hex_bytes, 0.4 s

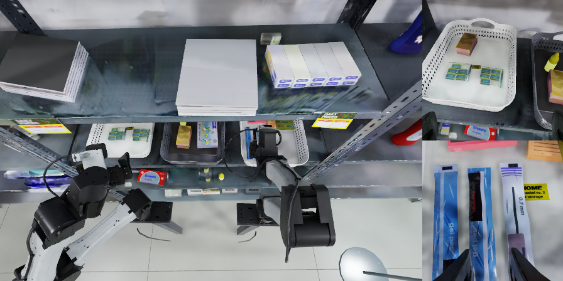R 193 822 401, 6 75 66, 100 -2 -7, 31. L -315 601 252, -9 45 89, 99 -4 12, 89. Camera 1241, -1 89 46, 100 2 0

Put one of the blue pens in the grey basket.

7FE7F387A7F5795815AE680080080080080080018A
